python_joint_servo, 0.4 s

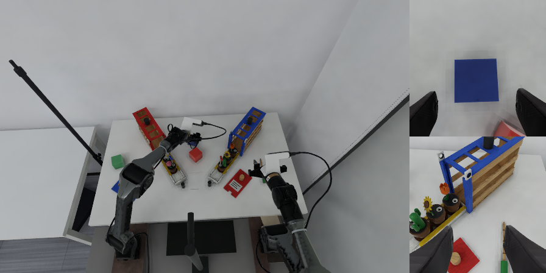R joints 6 43 -33 1 28 -1, 253 -270 227, 82 7 -56, 9 -100 0, 45. L joints -32 123 -99 10 37 -22, 486 31 91, 52 -17 -84, -29 -96 1, 69. Camera -150 -37 1032, 56 -1 -83, -4 -100 -2
right.servo_j([0.101, 0.759, -0.571, 0.013, 0.486, -0.011])
right.gripper.move(0.045)
left.servo_j([-0.565, 2.151, -1.728, 0.170, 0.644, -0.392])
left.gripper.move(0.069)

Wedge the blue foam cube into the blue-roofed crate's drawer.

left.servo_j([-0.558, 2.312, -1.819, 0.186, 0.590, -0.396])
left.gripper.move(0.070)
